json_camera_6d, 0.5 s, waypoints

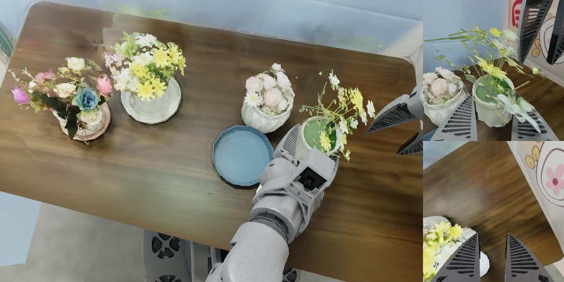R 320 -6 535, -8 31 95, 79 60 -13, 56. L 203 6 591, 50 -48 72, 79 60 -15, 80. Camera 648, 6 -31 -95
{"right": {"position": [0.320, -0.006, 0.535], "rotation": [0.608, -0.739, 0.290, 0.790, 0.599, -0.129], "gripper": 0.056}, "left": {"position": [0.203, 0.006, 0.591], "rotation": [0.359, -0.638, -0.682, 0.788, 0.599, -0.146], "gripper": 0.080}}

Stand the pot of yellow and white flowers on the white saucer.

{"right": {"position": [0.320, -0.006, 0.535], "rotation": [0.608, -0.738, 0.291, 0.790, 0.600, -0.128], "gripper": 0.056}, "left": {"position": [0.149, 0.100, 0.568], "rotation": [0.381, -0.621, -0.685, 0.754, 0.638, -0.159], "gripper": 0.039}}
